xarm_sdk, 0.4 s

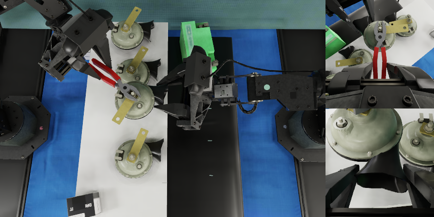R 25 5 269, 9 88 -47, 99 -10 0, 48. L 62 127 322, -33 -39 -86, -80 60 3, 28. Camera -166 -4 811, 28 0 -96, 1 -100 0
right.set_servo_cartesian([25.1, 5.4, 269.4, 180.0, -62.0, 84.3])
right.set_gripper_position(601)
left.set_servo_cartesian([61.9, 127.0, 322.3, 177.8, -30.8, -125.7])
left.set_gripper_position(354)

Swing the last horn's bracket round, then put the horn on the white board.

right.set_servo_cartesian([27.1, 5.2, 269.8, 180.3, -62.1, 83.9])
right.set_gripper_position(54)
left.set_servo_cartesian([43.6, 136.7, 322.5, 178.2, -30.3, -110.8])
left.set_gripper_position(0)
